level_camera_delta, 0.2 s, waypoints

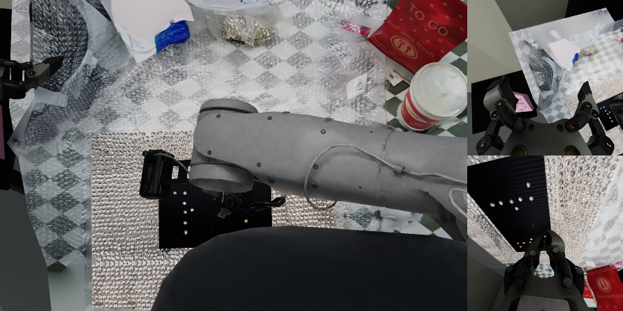R -9 979 159, 0 100 -3, 9 3 100, 4. L -288 789 319, 28 57 77, 94 2 -35, 121. Camera 1024, 0 98 20, 100 0 0

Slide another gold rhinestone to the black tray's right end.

R500498502500500500499
